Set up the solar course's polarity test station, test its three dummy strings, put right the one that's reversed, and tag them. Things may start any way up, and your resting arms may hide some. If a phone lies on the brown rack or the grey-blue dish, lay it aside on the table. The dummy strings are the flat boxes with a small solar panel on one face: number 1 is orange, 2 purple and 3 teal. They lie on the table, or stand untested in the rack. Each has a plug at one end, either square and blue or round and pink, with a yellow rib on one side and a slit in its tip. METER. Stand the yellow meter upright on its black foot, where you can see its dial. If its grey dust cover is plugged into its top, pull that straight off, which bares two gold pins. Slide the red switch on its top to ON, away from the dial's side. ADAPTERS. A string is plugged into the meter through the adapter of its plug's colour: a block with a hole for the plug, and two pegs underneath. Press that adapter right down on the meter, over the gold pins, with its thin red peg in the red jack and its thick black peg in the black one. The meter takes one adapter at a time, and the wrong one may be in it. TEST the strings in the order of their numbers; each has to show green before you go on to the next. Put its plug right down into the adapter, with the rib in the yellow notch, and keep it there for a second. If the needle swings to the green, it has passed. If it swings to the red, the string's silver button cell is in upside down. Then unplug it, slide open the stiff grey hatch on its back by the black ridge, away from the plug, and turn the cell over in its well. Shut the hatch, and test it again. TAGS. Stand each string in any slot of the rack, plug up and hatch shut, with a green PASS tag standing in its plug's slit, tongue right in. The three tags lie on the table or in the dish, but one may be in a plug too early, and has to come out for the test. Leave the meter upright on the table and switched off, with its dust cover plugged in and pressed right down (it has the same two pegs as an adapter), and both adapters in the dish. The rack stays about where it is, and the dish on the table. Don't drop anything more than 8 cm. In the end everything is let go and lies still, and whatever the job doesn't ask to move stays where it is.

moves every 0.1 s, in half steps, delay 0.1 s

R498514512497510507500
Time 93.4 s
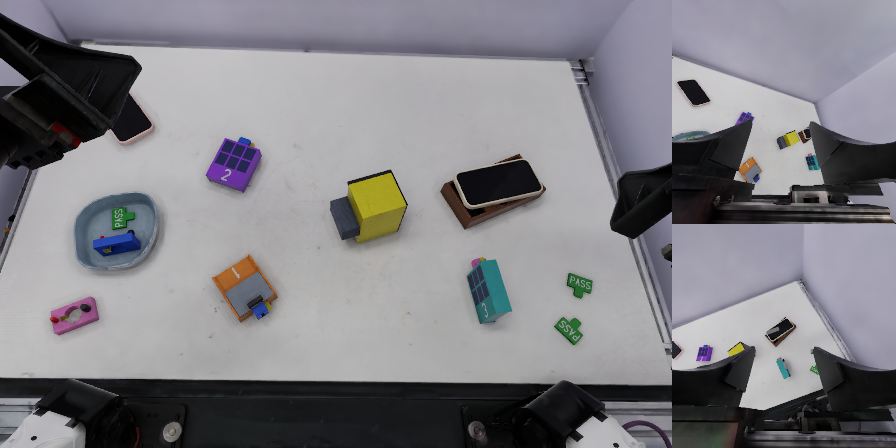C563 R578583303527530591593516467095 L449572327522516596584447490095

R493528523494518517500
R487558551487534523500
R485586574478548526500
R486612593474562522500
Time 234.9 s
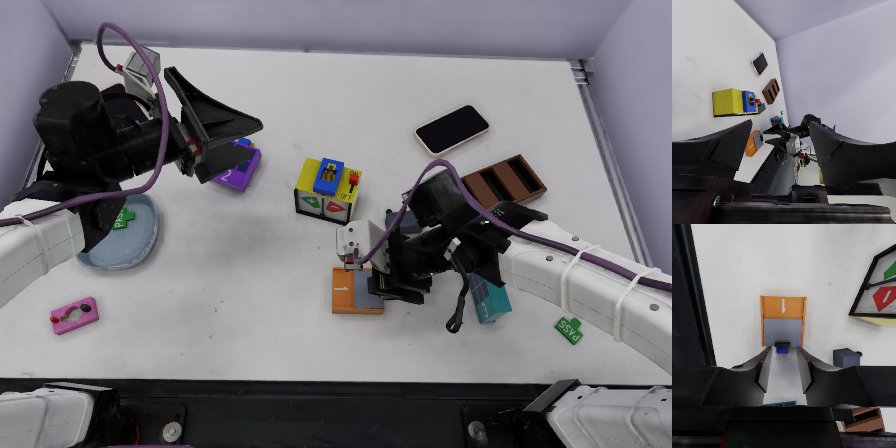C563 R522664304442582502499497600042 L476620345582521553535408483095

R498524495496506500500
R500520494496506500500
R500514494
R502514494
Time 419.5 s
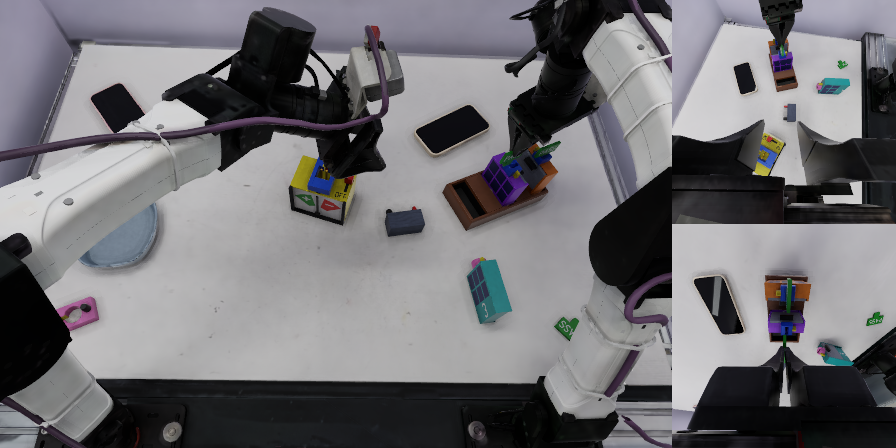C563 R576639357527596510542497409004 L520624343585548519520504402055

R523478496508504490497 L501504503
R522480493506504489497 L501504503
R522482491505504491497 L501504503
R520484493504504491497 L501504503
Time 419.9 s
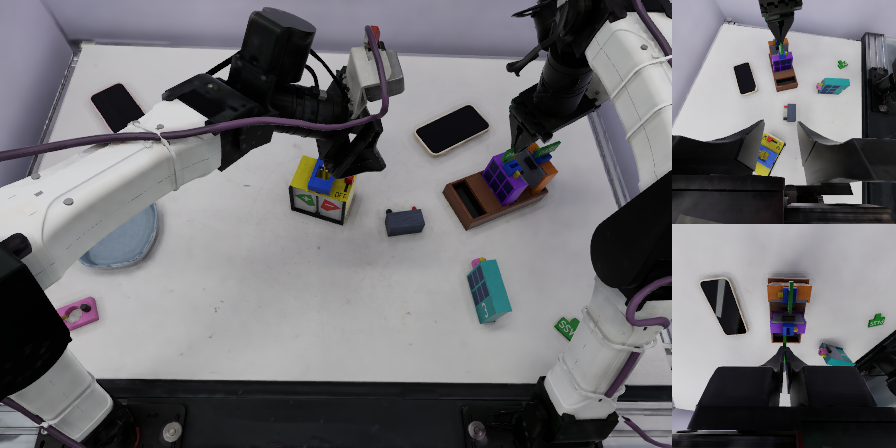C563 R576638357528595512542499409004 L520624343585548519520504402055

R515488495502504494497 L501504503
R511496500 L501504503
R504502500
hold
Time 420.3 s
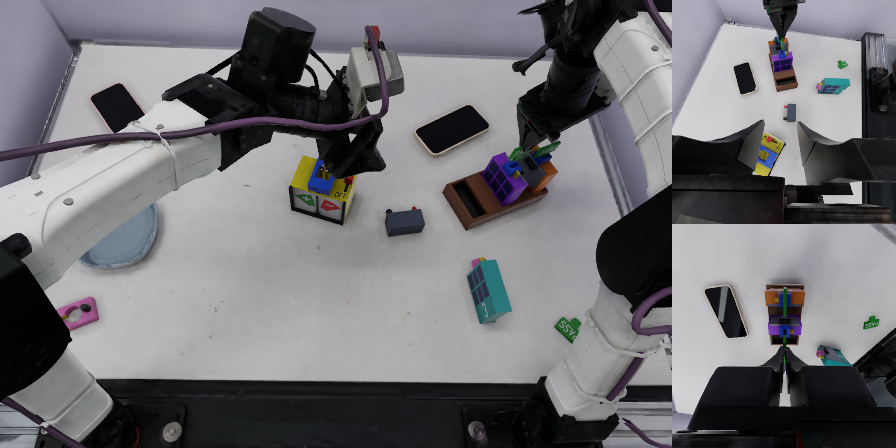C563 R579636356531594513541500409004 L520624343585548519520504402055

hold
R498504499
hold
hold
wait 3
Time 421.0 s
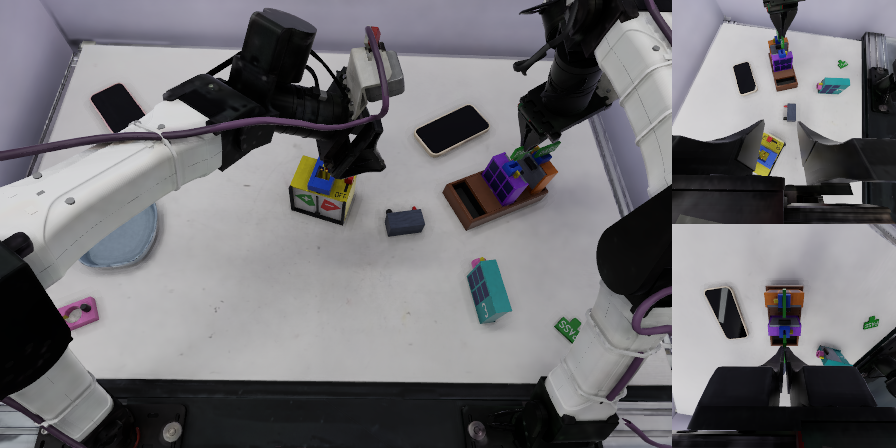C563 R579636356531594513540500408004 L520624343585549519520503402055

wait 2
R500508506502500501497
R503514510
R504520506
R506526502499500502497
R504526500
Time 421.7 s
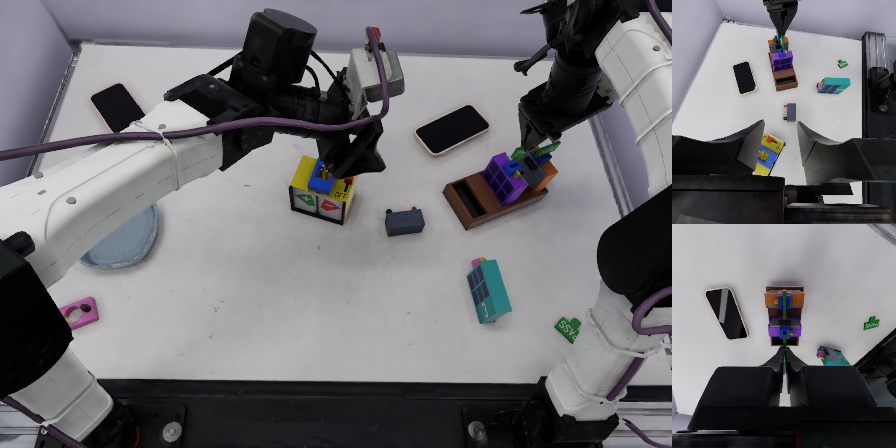C563 R579637357531594513540500408004 L520624343585549519520503402055

R502518501
R499510504
R497508503
R497508501
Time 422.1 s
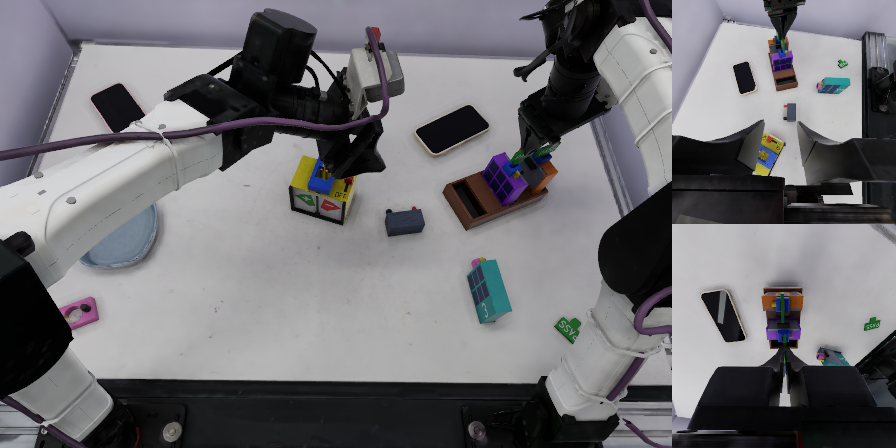C563 R580639357531594512539499408004 L520624343585549519520503402055

R497506501
hold
R497496501
R498496499
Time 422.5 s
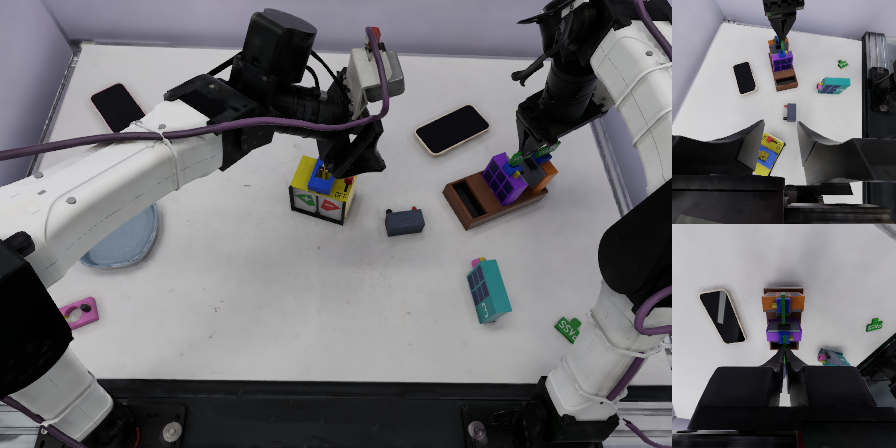C563 R580640357531594512539499408004 L520624343585549519520503402055

R499496497
R499494497
R499494497
R499494497
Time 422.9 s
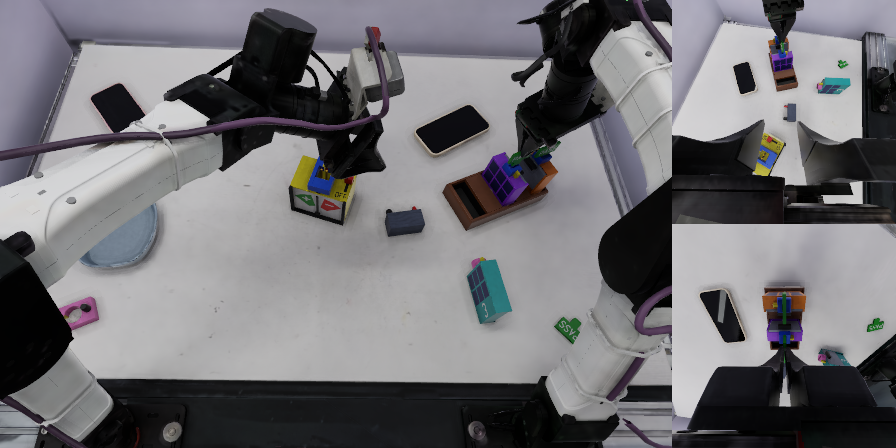C563 R580640357531594512540499408004 L520624343585548519520503402055

R500498500502502501497
R501502503503504499497
R501508503
R500512504501506498497
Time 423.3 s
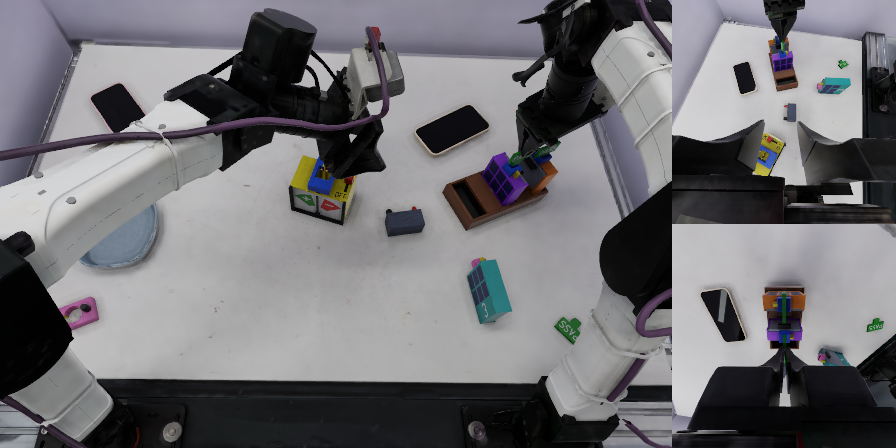C563 R580640357530594513540500408004 L520624343585549519520503402055

R500512504501506498497
R500512504501506498497
R501512503501506498497
R501510503501506498497
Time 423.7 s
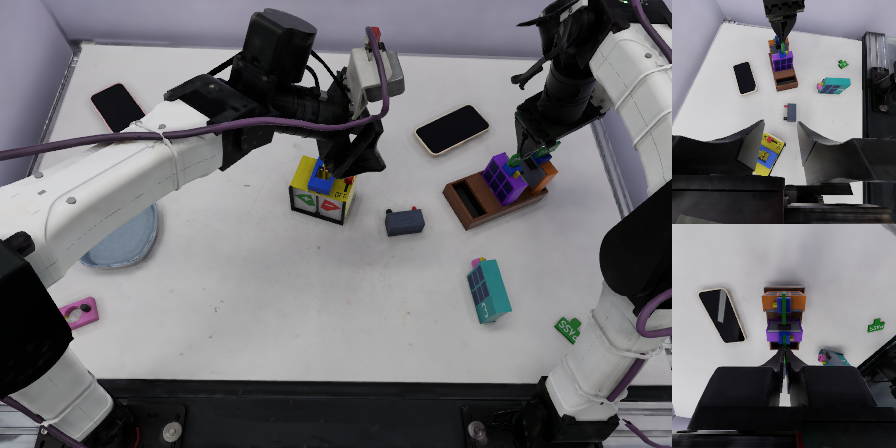C563 R580641357530594513540499408004 L520624343585549519520503402055

R500506504501506498497
R501504503501506498497
R501504503501506498497
R501504503501506498497
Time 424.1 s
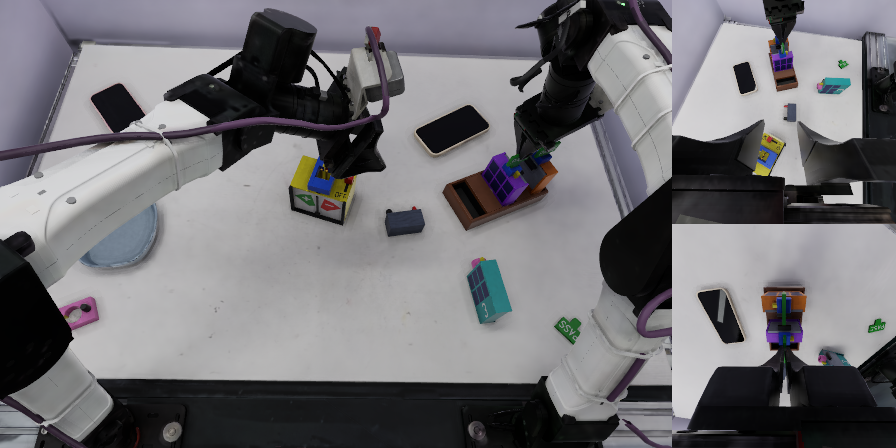C563 R580642357530594513540499408004 L520624343585549519520503402055

R501504503
R501504503
hold
hold
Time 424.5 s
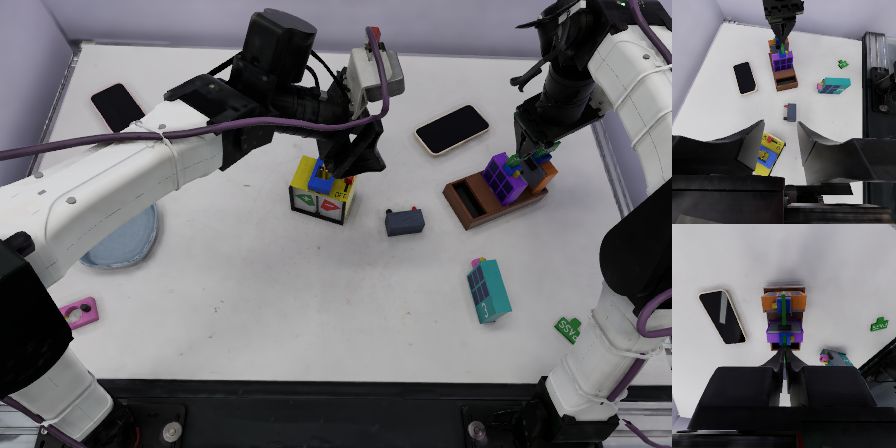C563 R580642357530594513538500407004 L520624343585549519520503402055

hold
hold
hold
hold
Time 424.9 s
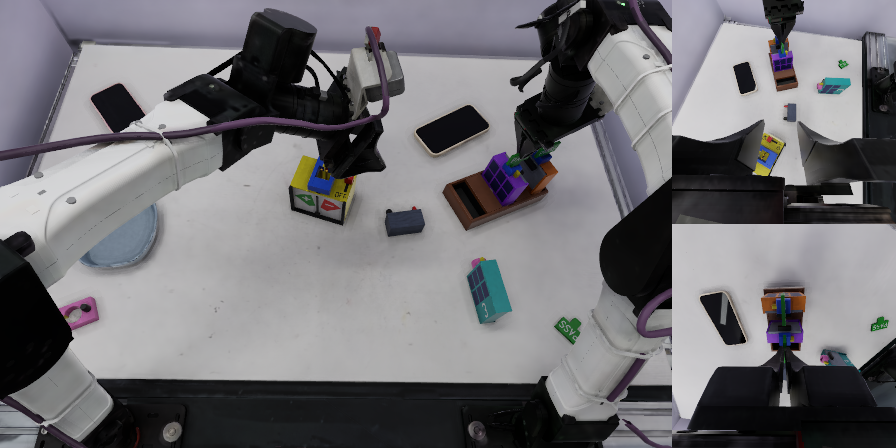C563 R580642357531594513537500407004 L520624343585549519520503402055

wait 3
R500508500499498504497
R499514502498496506497
R499514502498496506497
R497514501498496506497
R497514501498496506497
R497512501498496506497
R497514501498496506497
R497514501498496506497
R497512501498496506497
R497508501
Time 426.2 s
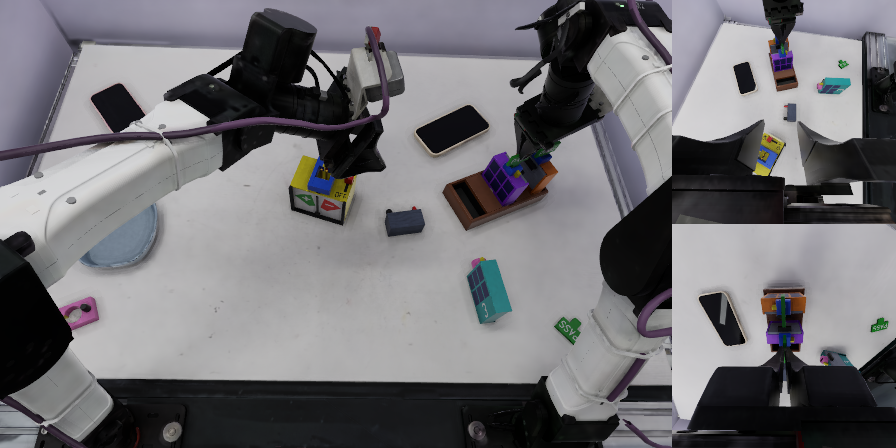C563 R580643357531594512537500407004 L520624343585549519520503402055

hold
hold
hold
hold
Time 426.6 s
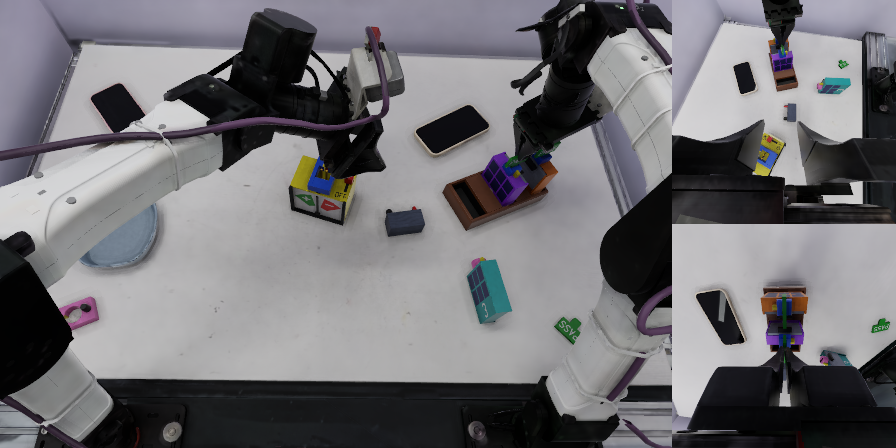C563 R580643357529595512539500408004 L520624343585549519520503402055

hold
R500502500501500496497
R499506497
R501506498
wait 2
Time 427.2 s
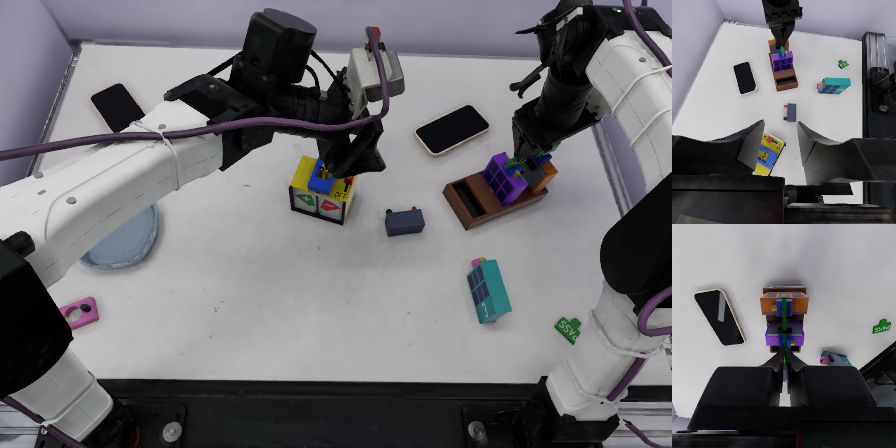C563 R580644357529595512539500408004 L520624343585549519520503402055

hold
R501498498 L484520492499512508500
R501498498 L470540484499526519500
R501496498500498496529 L447558487498542527510
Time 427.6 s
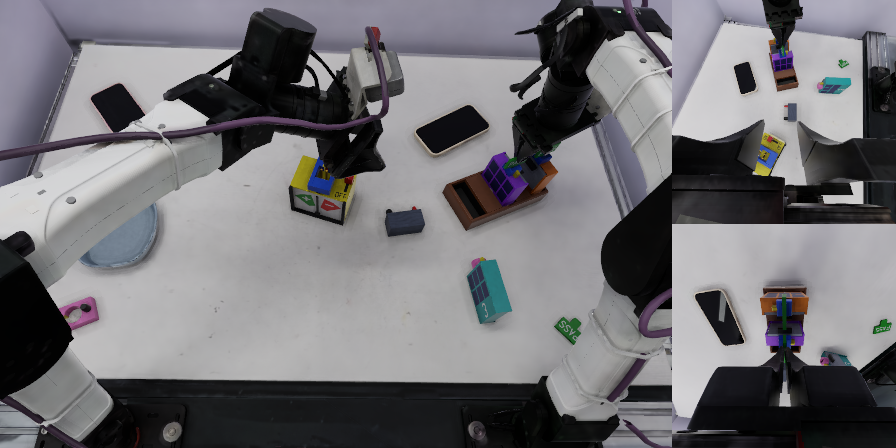C563 R580644357529595512539500408004 L520624343585549519519505402055

R501498498500500496529 L433574486494554532510
R503496499500500496525 L420580485490562526515
R503494499 L413576480486566520509
R504492495499500497500 L419564478485564507511
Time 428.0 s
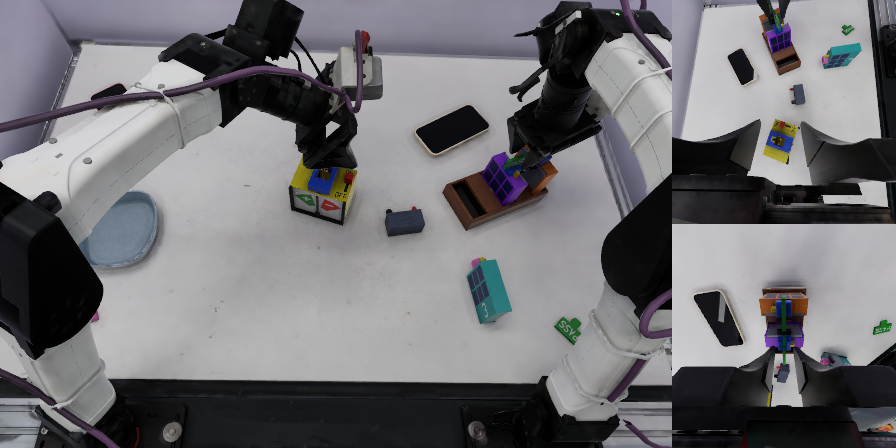C563 R580645357530595512539500408032 L510631349580559506500510400069

R502492490497500497500 L430550476484560496505
R499480485494500498500 L451546477485548488500
R497468480492500499500 L468544482487538482500
R493450480494500500500 L490542471484526485500
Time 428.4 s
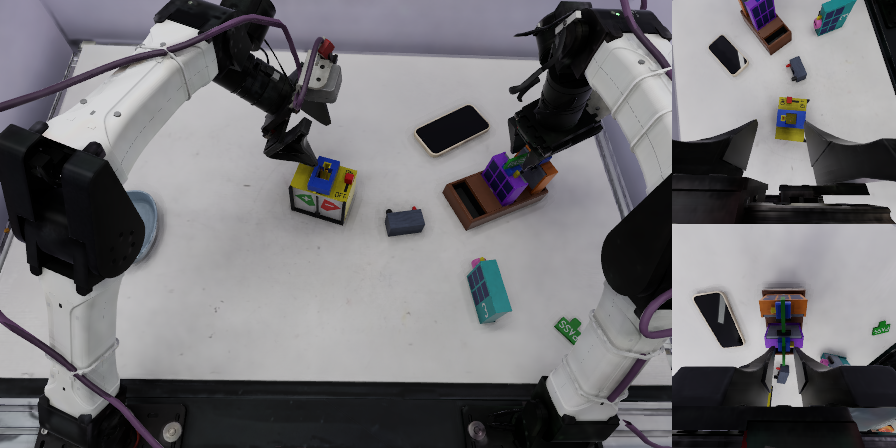C563 R581645357531594512539499408032 L499640355578561489478510403077

R490434488 L502538460481516489500
R489438496500500500500 L509520459482510491500
R489450500503500499500 L509510459481508493500
R493474495 L508504460481506493500
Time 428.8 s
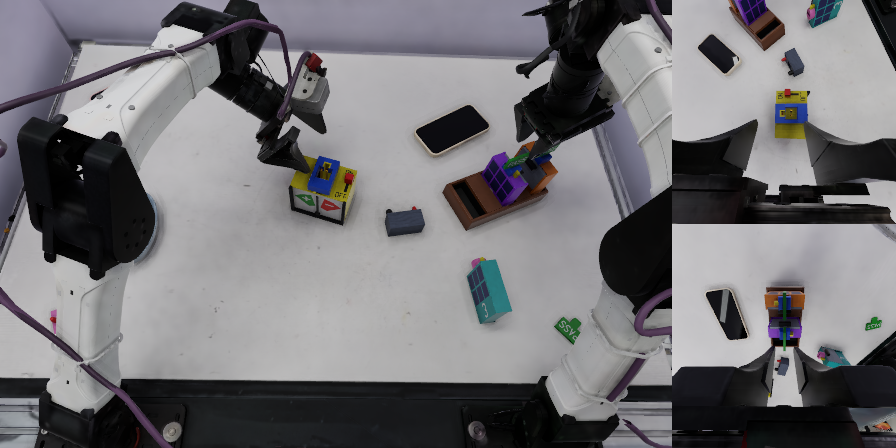C563 R580636357530594514540501408032 L498645355579559484473510404077

R496490494 L510502463483506494500
R498494495 L510502463483506494500
R499494497 L510502463483506494500
R498494499 L506504466482504496500
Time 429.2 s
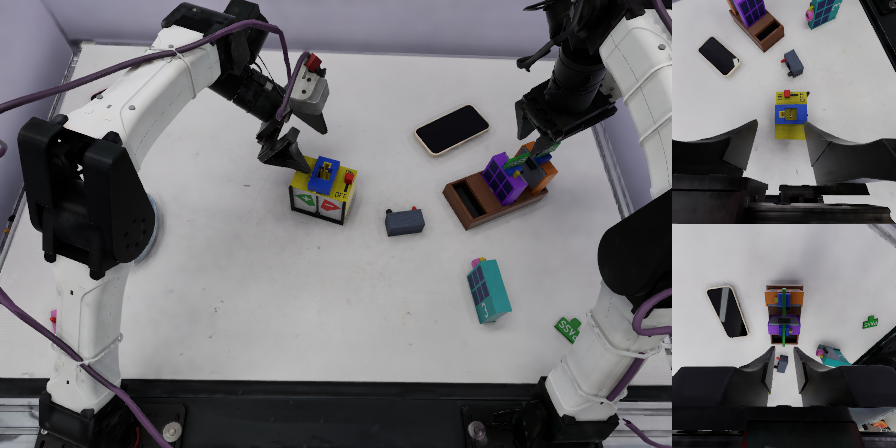C563 R579635356531594514540500408032 L498645355580558483472510405077

R498494499 L503506475486502497500
R498494499 L502506484490502498500
R499496497 L502504490
L501502496
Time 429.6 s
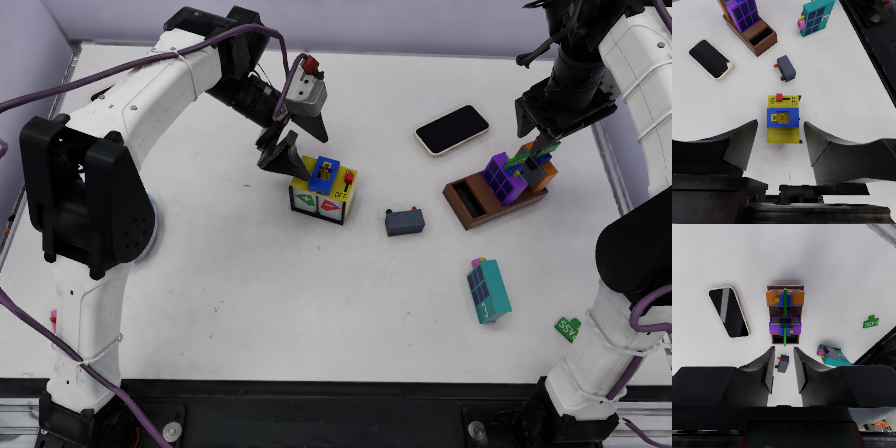C563 R579634357531594514540501408032 L498645351581555478471505404077

hold
L501504503
L501504503
hold
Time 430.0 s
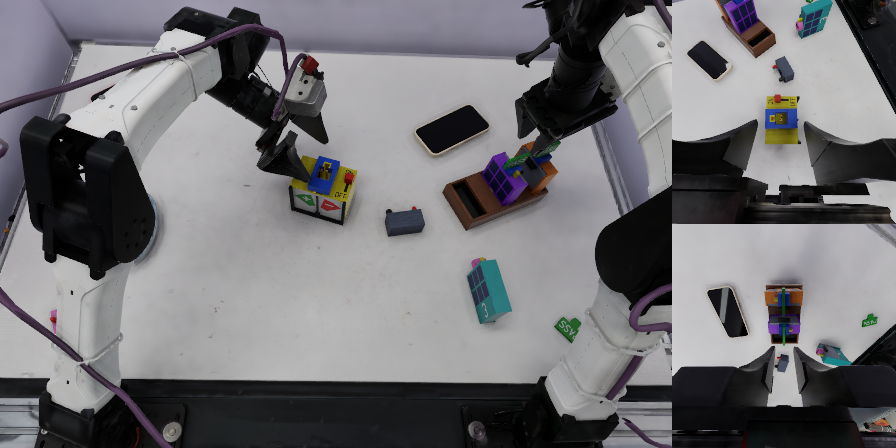C563 R579634356531594513539500408032 L498645351581555477471504405077

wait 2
L499498504
L499498504
hold
L509508505504498500500
L519520507
L523530502
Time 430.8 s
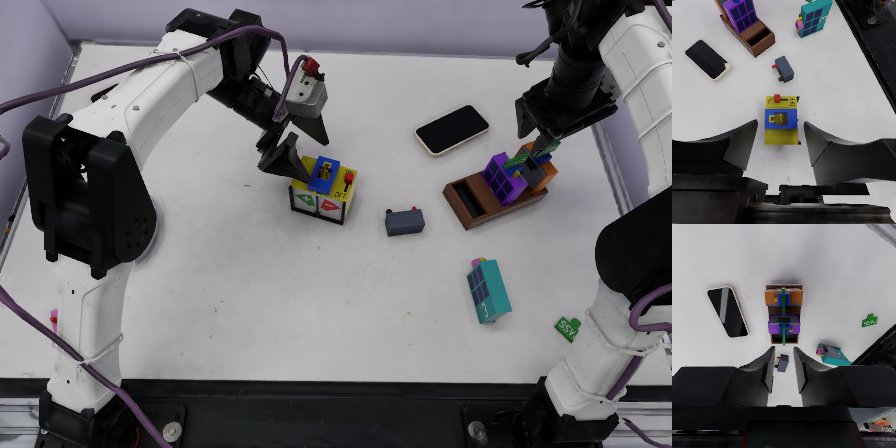C563 R579634356531594513539500408032 L499646350581555477470503405077

L524530498
L520528499
L516520502
L512512502504496500500
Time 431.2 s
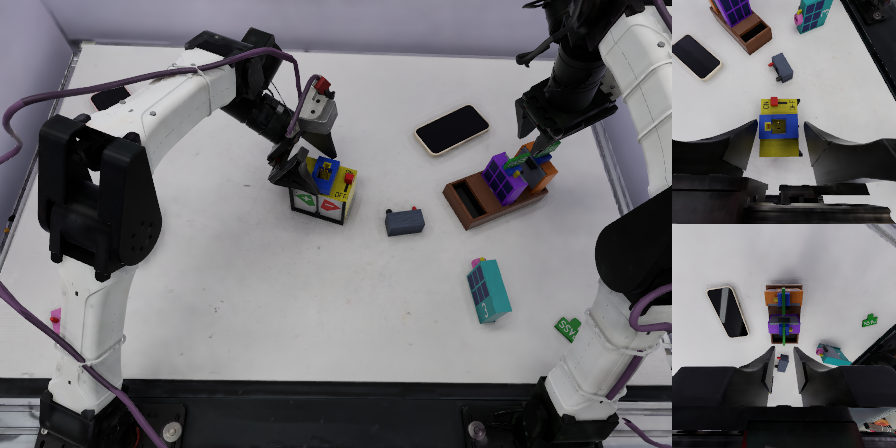C563 R579634356531594513539500408032 L502653349580555475469502405077

L511506498503498499500
L507498498
L504492501
L501488503
